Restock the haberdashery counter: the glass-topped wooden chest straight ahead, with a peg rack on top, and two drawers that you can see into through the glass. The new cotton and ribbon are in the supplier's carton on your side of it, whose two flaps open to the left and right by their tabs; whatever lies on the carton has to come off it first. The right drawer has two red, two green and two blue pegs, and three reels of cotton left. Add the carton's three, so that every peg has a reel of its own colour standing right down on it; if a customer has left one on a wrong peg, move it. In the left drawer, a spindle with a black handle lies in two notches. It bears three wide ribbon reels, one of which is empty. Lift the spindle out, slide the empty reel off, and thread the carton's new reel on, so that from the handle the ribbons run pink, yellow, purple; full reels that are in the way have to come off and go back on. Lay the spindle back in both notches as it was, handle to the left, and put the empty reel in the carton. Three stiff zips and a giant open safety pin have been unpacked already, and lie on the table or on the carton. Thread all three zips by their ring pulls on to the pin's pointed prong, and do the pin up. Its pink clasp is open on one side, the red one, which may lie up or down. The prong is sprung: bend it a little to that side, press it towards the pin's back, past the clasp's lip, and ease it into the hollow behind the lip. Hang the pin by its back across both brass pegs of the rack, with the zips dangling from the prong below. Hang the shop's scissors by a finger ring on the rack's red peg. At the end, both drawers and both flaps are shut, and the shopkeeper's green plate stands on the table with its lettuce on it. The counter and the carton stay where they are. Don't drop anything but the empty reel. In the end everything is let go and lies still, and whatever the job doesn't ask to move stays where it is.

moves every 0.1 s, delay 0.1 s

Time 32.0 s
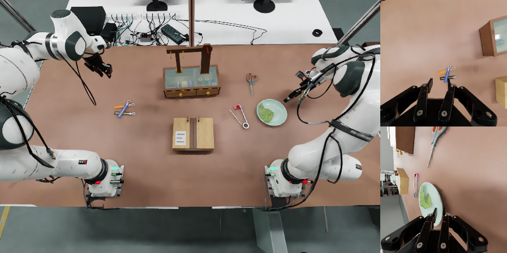C568 R652746393441574468563567540021e648617335 L373696400499600502598501480045e368593285

R473478481503503487507 L505531478501505498500
R463481476504504485507 L505536477501506498500
R468482477503503487500 L505527480501505498500
R465482476503503487500 L505529480501505498500
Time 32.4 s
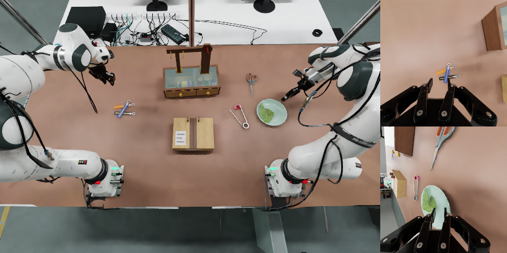C568 R644742392447580473570559540028e642609328 L374707396499600501597501476045e368593285

R465484477504504487500 L505531480501505498500
R462487476504505486500 L505537479501506498500
R470489479503504488500 L505530482501505498500
R468489478504504488500 L505533483500505498500
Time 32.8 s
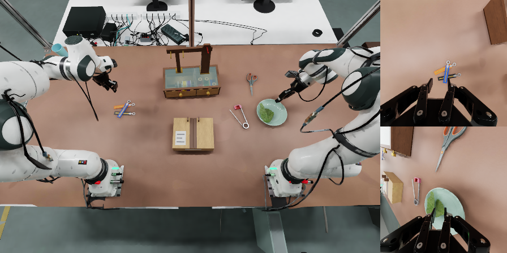C568 R633739388454586479577550539028e636602317 L374716391499600501596501472045e368593285

R467490478504504487500 L505536484500505498500
R463491478505504485500 L505542483500506498500
R470491481504503488500 L505534486500505498500
R468491481504503487500 L504532486500504498500
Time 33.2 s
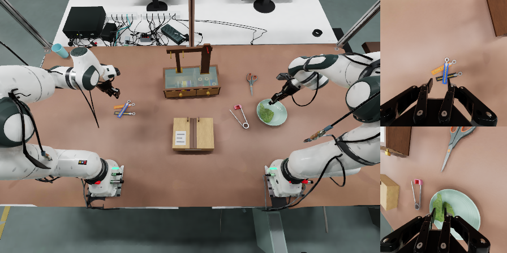C568 R620739383464592485584539538028e632597307 L374728385500600501594501467045e368593288

R468492481505504487500 L504530487500504498500
R464494480505505486500 L504531487500504499500
R471494483504503488500 L504524489500504499500
R469494483505503488500 L504521491500503499500
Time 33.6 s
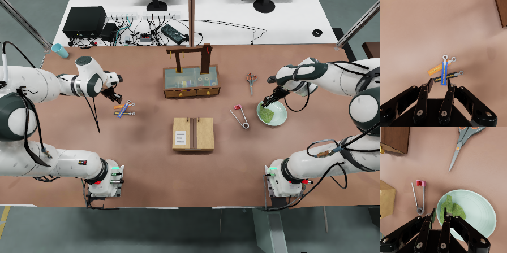C568 R611739379472595488588530536028e629595300 L375736382500600500593500464045e368594291

R468495484505504487500 L503518492500503499500
R464497483506505486500 L503517492501503499500
R471497486505504489500 L502513493501503499500
R472498487505503490500 L502511494
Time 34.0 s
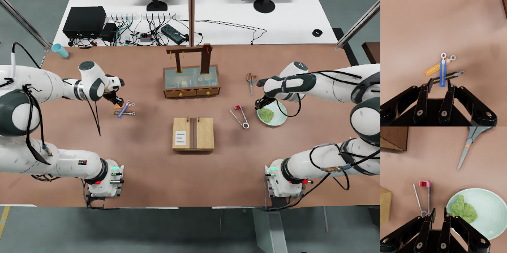C568 R600740375483598492593519533028e626594296 L375741380500600500593500462045e368594294

R478499489505503491500 L502508495
R480500491505503491500 L502506496
R481500492504503492500 L502505496
R484501493504502493500 L502504497
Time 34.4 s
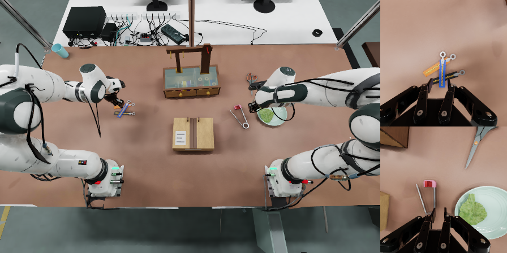C568 R592742371491600496595509530028e623594294 L375743380501600500592500462045e368595296

R487501496503502494500 L502503497
R490502497503502494500 L502502497
R491502498503501495500 L502501498
R491503499503501495500 L502501498
